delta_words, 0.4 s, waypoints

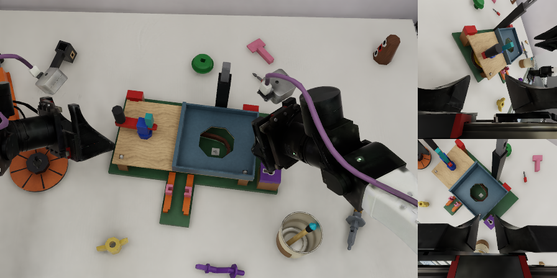R 132 709 345, -49 65 58, 80 6 60, 38. L -187 760 372, 77 44 46, 63 -61 -47, 91. Camera 863, 4 90 44, 100 -4 0

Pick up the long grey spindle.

R right 120 down 51 near 49 tipnear 1 cw 34 tipright 3 open 2 L right 0 tipaway 0 open 1
